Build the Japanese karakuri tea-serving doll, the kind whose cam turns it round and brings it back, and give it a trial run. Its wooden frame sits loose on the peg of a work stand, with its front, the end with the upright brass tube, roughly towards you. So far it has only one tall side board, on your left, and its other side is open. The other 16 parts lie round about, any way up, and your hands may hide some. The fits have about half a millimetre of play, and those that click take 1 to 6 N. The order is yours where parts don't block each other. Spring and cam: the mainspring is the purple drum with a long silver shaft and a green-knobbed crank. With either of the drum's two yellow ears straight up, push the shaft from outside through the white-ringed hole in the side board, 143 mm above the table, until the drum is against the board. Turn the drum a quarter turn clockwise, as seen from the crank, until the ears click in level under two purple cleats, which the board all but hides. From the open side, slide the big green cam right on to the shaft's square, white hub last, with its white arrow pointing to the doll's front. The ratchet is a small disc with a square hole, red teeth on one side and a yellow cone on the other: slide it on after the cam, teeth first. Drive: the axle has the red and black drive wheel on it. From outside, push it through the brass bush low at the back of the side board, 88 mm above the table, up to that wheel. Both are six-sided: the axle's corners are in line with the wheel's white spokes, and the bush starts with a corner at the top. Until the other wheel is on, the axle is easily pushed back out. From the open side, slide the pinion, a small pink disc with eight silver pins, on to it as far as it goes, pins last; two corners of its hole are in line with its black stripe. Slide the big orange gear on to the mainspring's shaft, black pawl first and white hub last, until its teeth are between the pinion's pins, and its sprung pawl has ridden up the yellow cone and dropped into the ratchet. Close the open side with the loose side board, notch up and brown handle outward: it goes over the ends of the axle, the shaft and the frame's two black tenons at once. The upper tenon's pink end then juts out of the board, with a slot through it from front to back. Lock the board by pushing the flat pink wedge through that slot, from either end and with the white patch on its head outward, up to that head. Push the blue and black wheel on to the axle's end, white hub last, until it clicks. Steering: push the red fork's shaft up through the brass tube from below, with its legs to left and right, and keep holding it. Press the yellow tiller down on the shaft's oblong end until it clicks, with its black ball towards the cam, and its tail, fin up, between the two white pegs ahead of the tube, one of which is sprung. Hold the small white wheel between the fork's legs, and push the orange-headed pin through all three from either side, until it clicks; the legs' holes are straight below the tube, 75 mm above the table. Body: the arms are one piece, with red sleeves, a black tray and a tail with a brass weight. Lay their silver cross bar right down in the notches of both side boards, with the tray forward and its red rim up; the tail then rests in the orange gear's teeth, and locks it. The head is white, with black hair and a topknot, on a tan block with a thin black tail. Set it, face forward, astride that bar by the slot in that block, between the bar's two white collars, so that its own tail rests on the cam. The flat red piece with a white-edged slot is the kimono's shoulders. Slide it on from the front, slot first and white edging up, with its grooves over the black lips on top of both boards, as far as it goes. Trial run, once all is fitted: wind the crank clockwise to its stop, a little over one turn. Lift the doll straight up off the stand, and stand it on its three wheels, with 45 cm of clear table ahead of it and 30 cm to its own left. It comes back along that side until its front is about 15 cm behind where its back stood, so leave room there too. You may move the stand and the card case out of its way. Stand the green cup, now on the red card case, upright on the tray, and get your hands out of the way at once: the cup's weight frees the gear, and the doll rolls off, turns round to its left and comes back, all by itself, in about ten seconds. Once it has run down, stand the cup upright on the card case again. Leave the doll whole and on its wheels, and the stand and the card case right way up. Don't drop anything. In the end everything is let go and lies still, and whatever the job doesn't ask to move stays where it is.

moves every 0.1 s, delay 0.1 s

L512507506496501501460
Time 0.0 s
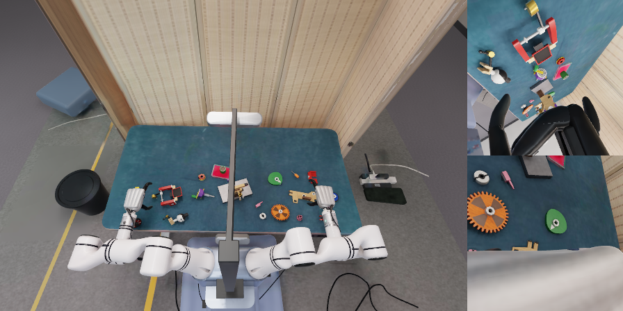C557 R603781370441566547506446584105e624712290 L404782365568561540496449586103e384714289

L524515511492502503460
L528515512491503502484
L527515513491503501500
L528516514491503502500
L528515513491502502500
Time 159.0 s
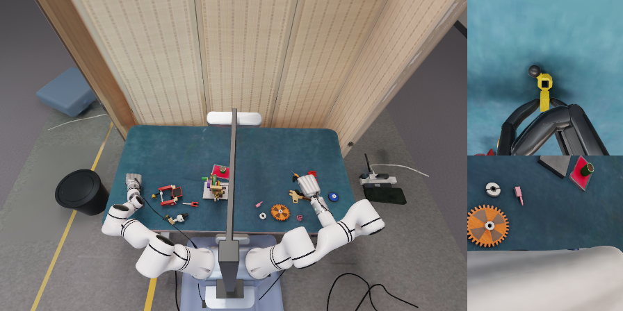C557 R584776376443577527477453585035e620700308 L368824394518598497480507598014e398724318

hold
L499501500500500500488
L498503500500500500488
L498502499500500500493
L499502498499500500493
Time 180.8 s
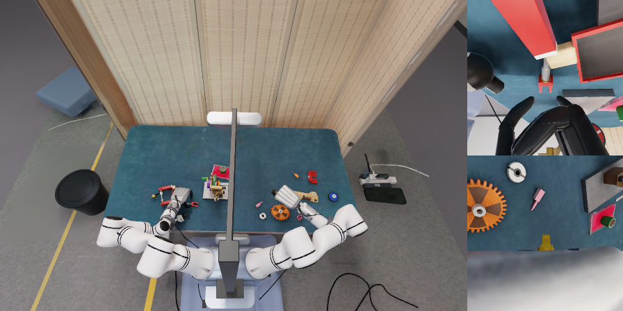C557 R563787371459585533421449533019e616720311 L448818371566575495508500600032e393728309

R526484508496507506490
R531482510497508506490
R519487506499505504490
R515489505499504503490
R515488505498504504490
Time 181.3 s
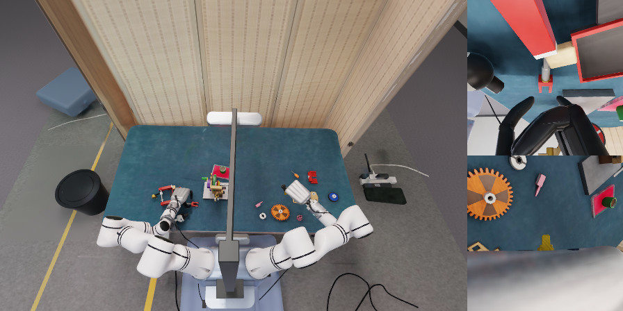C557 R575782374455584531430445546019e619715309 L448818371566575495508500600032e393728309

R515489505499504504490
R511491503499503503490
R510492503500503502490
R507493503500502502490
R505493502500501502490
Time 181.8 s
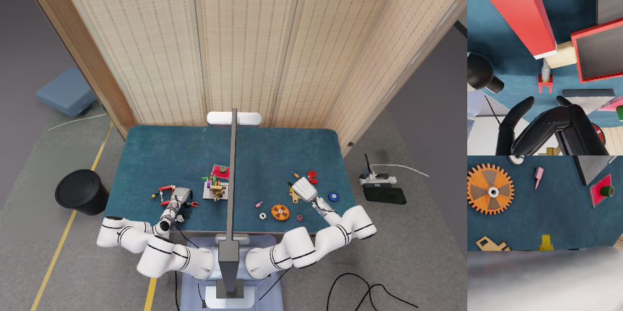C557 R581779375453583531435444552019e620713308 L448818371566575495508500600032e393728309

R506493503500502502490
R507493503
R506494502500501502490
R504495501
R501495501
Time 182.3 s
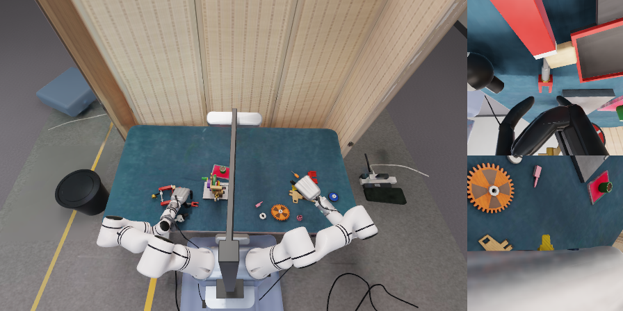C557 R584777376452582531438444554019e620712307 L448818371566575495508500600032e393728309

R500496500
R500496500
R499496500
R499497500
R499498500
hold
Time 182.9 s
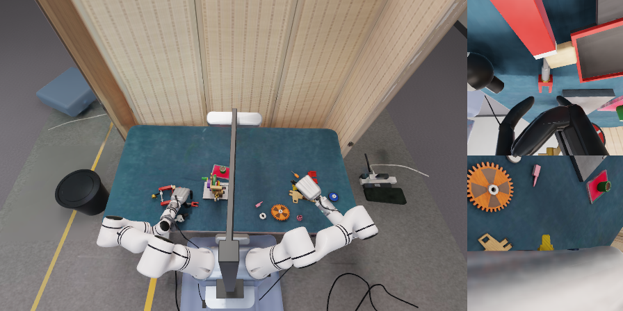C557 R584777376452582531438443554019e620712307 L448818371566575495508500600032e394728309

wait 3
L506506500
L510512499500501500500
L511512498
L509509498
L509508499
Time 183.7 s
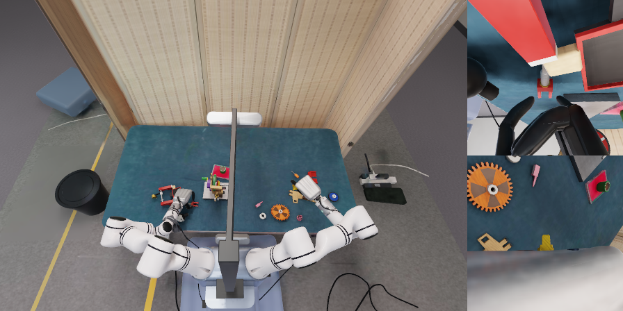C557 R584776376452582532438443554019e620712307 L451822371566575494509500600032e396732310

L508507499
L506506499
L505505499
L505505499
L505504499
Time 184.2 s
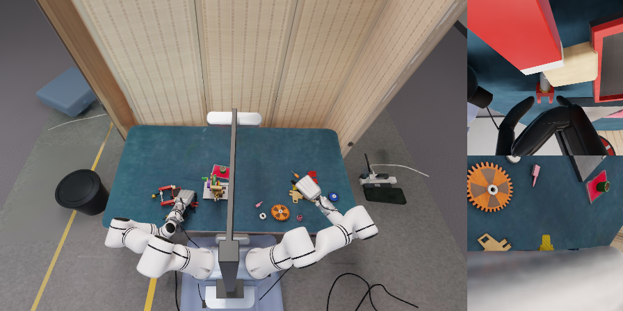C557 R584776376452582532438443554019e620712307 L453825371566575494509500600032e398735310

L503502499
L502501499500501500491
L501501500500501500491
hold
hold
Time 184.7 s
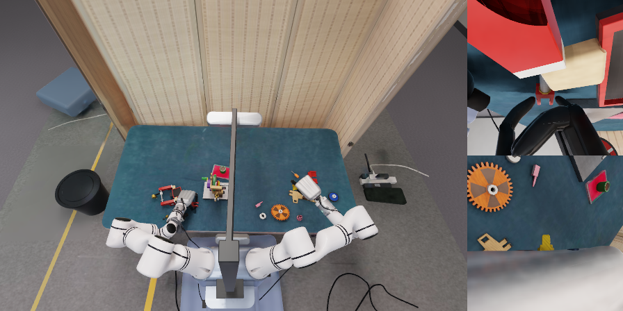C557 R584776376452582532438443554019e620712307 L454825371566575494510500600029e398736310

hold
hold
L501501500499500500474
L501503500500500500474
L501503500500500500482
L500502499499499500482
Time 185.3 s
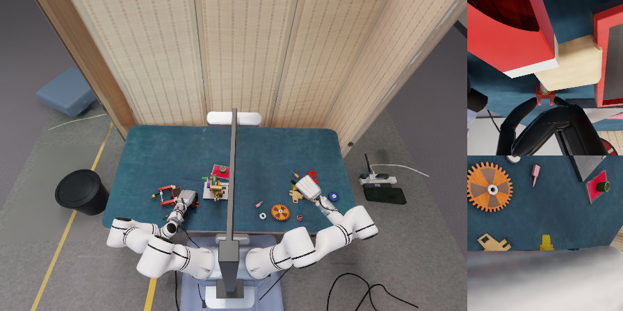C557 R584776376452582532438443554019e620712307 L455826371566575494510499599023e399736310

L500502498499499500482
L499502498
L499502498
L499502498
L499502498
L499502498
L499502498
L499502498
R487501493495497504490 L500490498
R474501486491494508490 L500478498500501501490
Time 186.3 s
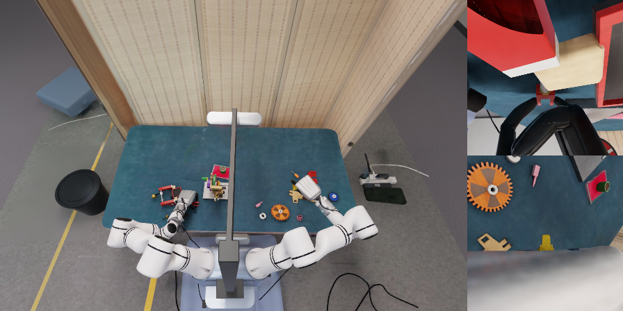C557 R582776375449581529439442554019e620711308 L455825370566575493510501600022e398735310

R482502490494496505490 L500480502
R482503490493496505490 L501482502504502501490
R474503485490494508490 L502480498505504503490
R482502489494495506490 L502486498503503502490
R483502490494496505490 L503491496505505503490
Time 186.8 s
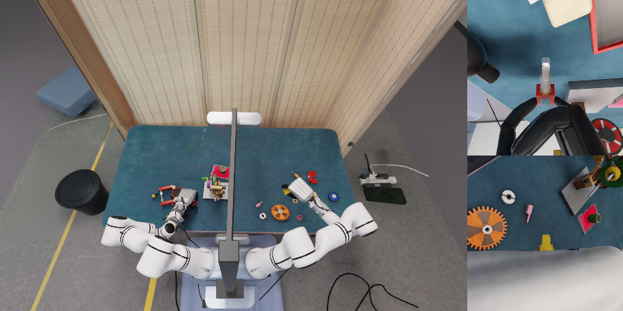C557 R571777370438577514441442556019e619710310 L456817369563577493514497599022e396731310

R475503486491494508490 L505491491509509506490
R481502489493495506490 L504493493506506503490
R482503490493496505490 L506495492507507504490
R474503486491494508490 L507495489511511507490
R481503489494495505490 L506498492507507504490
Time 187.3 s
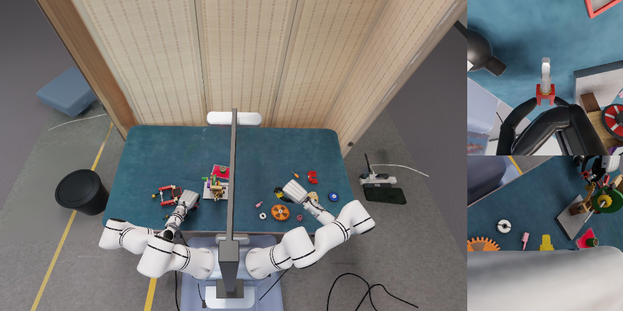C557 R559777363427568497444442558019e618711312 L459814363554584495531486594022e395732307

R482503489493495505490 L504497493507506505490
R474503486490494508490 L507495490511510507490
R480503489494496505490 L506497492507507504490
R495502496 L505497492507508504490
L507495489511511507490
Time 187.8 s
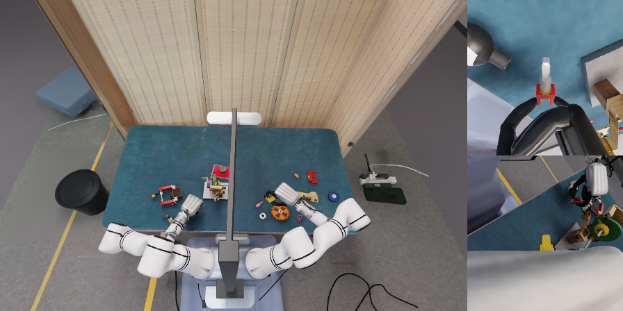C557 R550778359422561486444442560019e616713315 L461813359546589499546477586022e395735304

L508497487513512508490
L508496489513512507490
L505498491514511507490
L504499494515510506490
L502501498516509505490
